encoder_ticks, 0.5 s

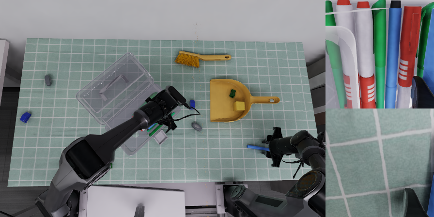R joints -42 97 -37 4 37 56, 171 -453 17, -2 2 -100, -98 18 2, 36. L joints -50 128 -99 3 67 -3, 290 -30 45, -2 2 -100, -74 -67 0, 11. Camera 147 12 868, 21 -6 -98, -1 -100 6
1572,3151,1623,2088,2471,2681,36,1481,3500,918,2080,2814,2014,11

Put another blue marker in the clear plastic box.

1576,3149,1627,2085,2468,2690,0,1482,3500,917,2081,2812,2014,26
